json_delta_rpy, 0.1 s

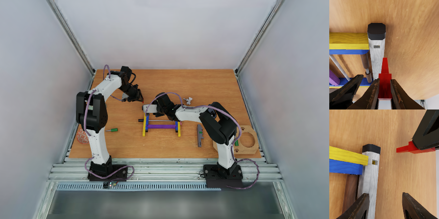R 380 78 76, 55 55 -62, 71 7 70, 36. L 412 148 101, 4 -48 -88, 100 3 3, 13. Camera -107 4 858, 51 0 -86, 0 -100 0

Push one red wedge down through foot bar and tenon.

{"left": {"position": {"x": 0.2, "y": 0.3, "z": 0.1}, "rotation": {"roll": 0.2, "pitch": 0.0, "yaw": 0.0}, "grip": 0.00}}
